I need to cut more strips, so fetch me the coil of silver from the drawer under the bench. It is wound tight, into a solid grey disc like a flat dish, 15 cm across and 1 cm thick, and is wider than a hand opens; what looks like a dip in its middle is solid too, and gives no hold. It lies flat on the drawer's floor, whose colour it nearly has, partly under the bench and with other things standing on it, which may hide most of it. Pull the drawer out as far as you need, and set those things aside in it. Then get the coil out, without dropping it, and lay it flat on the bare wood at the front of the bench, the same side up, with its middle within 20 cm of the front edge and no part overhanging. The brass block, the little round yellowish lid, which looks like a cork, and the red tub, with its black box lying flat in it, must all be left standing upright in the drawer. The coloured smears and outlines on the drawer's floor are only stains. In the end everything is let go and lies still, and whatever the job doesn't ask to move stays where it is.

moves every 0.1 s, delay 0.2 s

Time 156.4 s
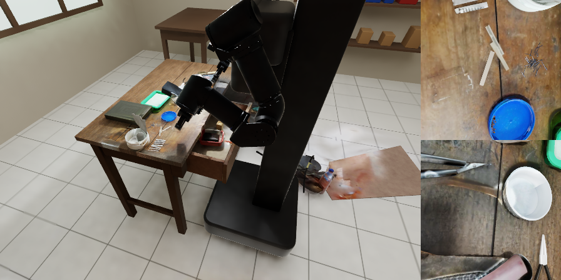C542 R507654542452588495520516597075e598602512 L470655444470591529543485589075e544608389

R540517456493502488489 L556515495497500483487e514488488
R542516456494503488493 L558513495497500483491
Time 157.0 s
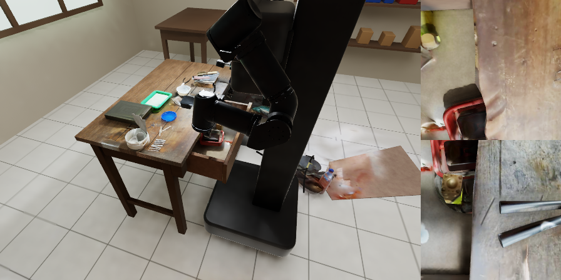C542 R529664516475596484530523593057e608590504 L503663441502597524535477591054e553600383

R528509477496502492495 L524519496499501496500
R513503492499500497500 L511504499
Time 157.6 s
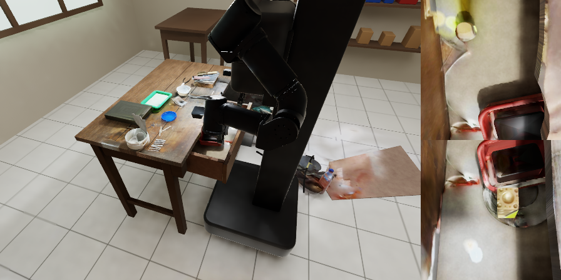C542 R540668505485597480534524591049e613584503 L513671439508597522535476591052e556595379

hold
hold
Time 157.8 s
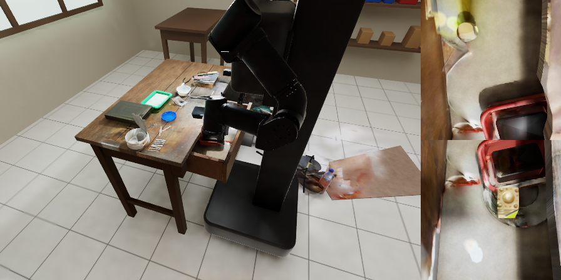C542 R540668505485597480534524591049e613584503 L513671439509597522535476591052e556595378

hold
hold
hold
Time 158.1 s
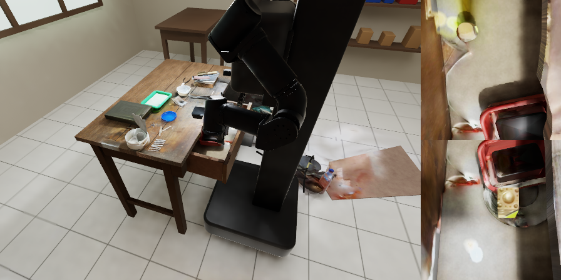C542 R541668505485597480534524591049e613584503 L513671439509597522535476591052e556595378

hold
L502519499
L503538499
L506544498e482501485
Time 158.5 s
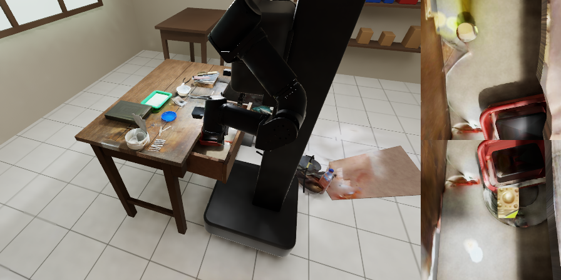C542 R541668505485597480534524591049e613584503 L513674439508597522534476591052e555595377

L507543499e483504489
Re501503510 L514529495
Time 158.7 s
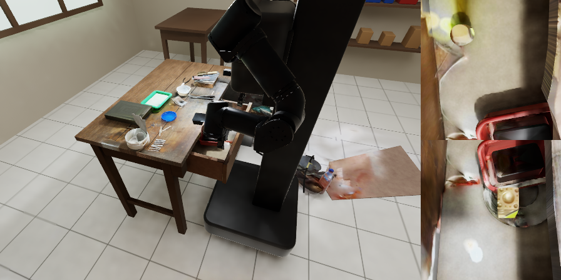C542 R541668505485597480534524591049e613584503 L513684439508597523534476591052e552596375

Re502503513 L522514495
R502503504 L531505490
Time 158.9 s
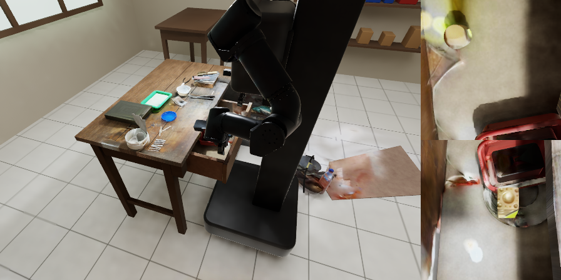C542 R540667504485597480534525591049e613584505 L515690438508597522535476591052e550595373

L537502487
L545500485
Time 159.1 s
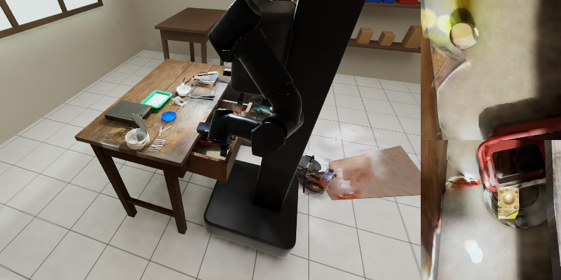C542 R540668505485597480534524591049e614584506 L518692437506597523534476591051e552593371

Re502502515 L547500485
Re503501518 L545499486
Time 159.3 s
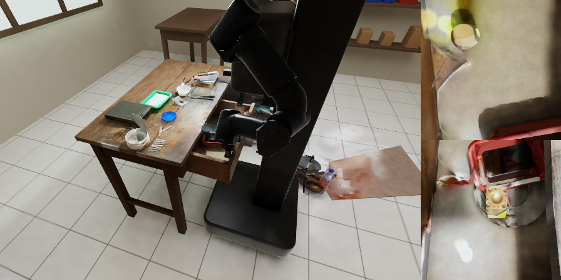C542 R540668505485597480534524591049e614584507 L526692434507597523535477591051e554588368

R502501504 L544499486
R499508495501501498500 L539499488
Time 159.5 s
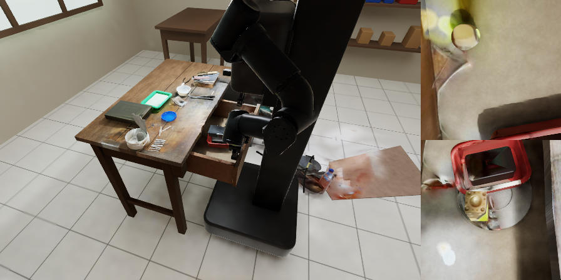C542 R541668505485597480534524591049e614584509 L532692431506597522535477591051e557583366

R499516490503501497500 L534500489
R499520485503500497504e497508513 L523500493
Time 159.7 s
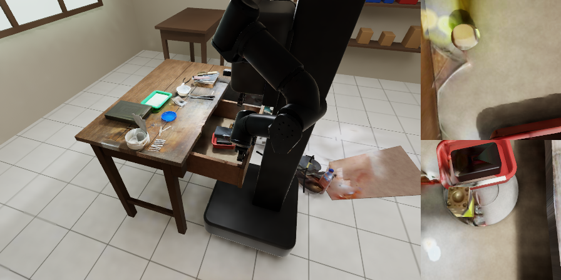C542 R541669506487597482535522591049e614585509 L539692429507597522535477591051e558579364

R499520484504500497500e497508517 L516499496
R502521487504499496506 L503500508500499499500
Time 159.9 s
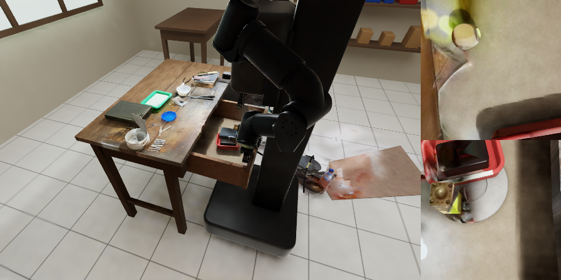C542 R540673503488598485536519591050e613587509 L543692427508597522535476591051e559577364

R501520485503500496500 L494502519
R500520487504501496505 L484506534499494502492
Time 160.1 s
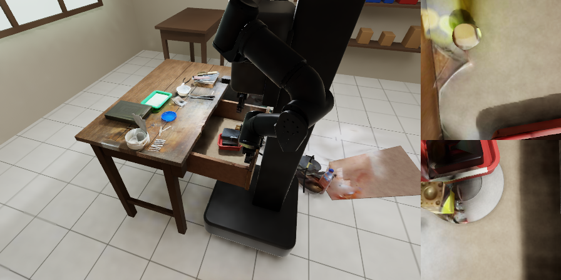C542 R540678501491599488535514593054e612588510 L544692428508597522534477591051e560578365

R500520486504501497500e492511509 L477510542497491504492e515528541
R501520486504501497500e492512514 L478511548498490504488e513529545
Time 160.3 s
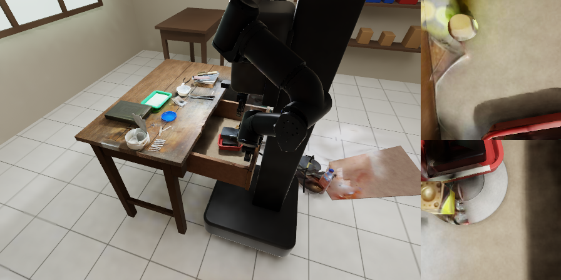C542 R540682499493599492535510593057e610590510 L541693433506598520532479592049e562581369

R504521487504500495500 L476512548498490504492
R503521487504501495505 L476512547497490504488
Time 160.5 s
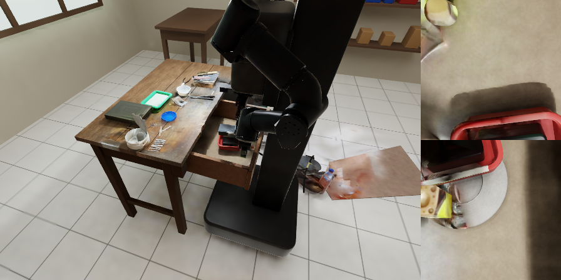C542 R539686496494600495536506593058e608593510 L538695442503598518526482595042e564587377

R501521487504501496505e487513505 L476511549497490504492
R503512492502501497500e493509510 L486506531499494503495e492517519
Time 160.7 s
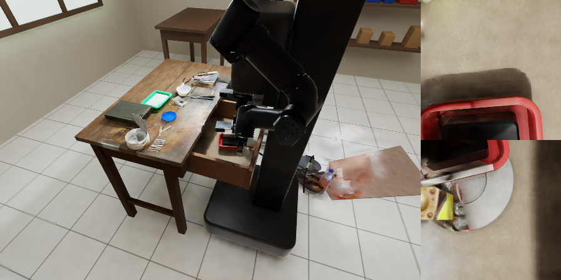C542 R539690494497600498536502593060e606595510 L533698451498599515520485597036e566592387

R504504499 L495501512e491508499
R505501502 L500501498
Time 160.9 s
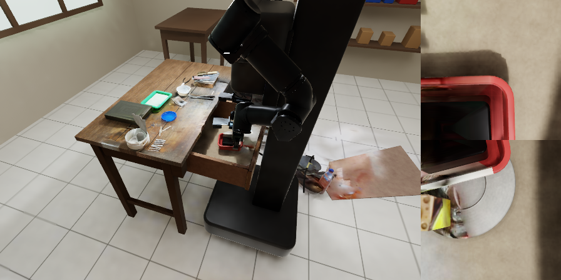C542 R539693491498600500535501594063e604596510 L530699459495599515514486598032e565595391

R506501501
R506500501
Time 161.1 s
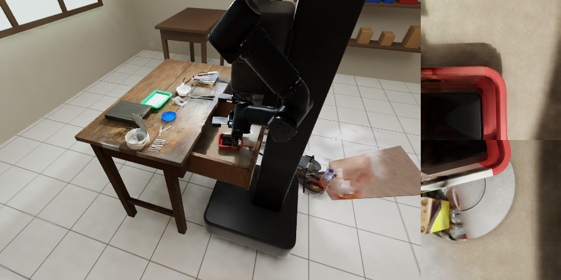C542 R539693491498600500535501594063e604597511 L530700459495599514515487598032e564596391

R505500501
R504501501
